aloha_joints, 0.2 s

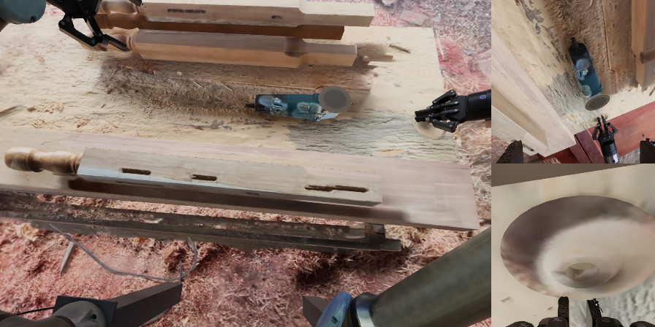R joints 50 -46 79 -98 -52 -127, 668 -541 24, 14 69 -71, -98 19 0, 16. L joints 81 -72 78 -105 -139 100, 628 198 368, -1 -75 -66, 93 -26 27, 88. Camera 224 -72 750, 33 7 -94, 8 -100 -4
[1.412, -1.254, 1.354, -1.830, -2.418, 1.743, 1.00, 0.870, -0.802, 1.376, -1.702, -0.901, -2.221, 0.18]

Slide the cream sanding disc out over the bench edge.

[1.412, -1.254, 1.354, -1.830, -2.418, 1.743, 1.00, 0.868, -0.797, 1.378, -1.705, -0.901, -2.222, 0.19]
